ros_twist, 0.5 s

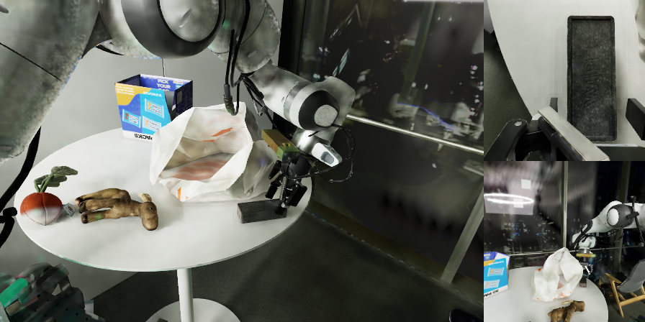R 578 -196 32, -25 30 -92, 79 62 -1, 71. Camera -60 -350 484, 83 33 -45, 39 -92 5

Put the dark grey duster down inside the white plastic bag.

twist: {linear: {x: -0.001, y: 0.002, z: -0.004}, angular: {x: 0.00, y: 0.00, z: 0.00}}
gripper: {position: 0.072}
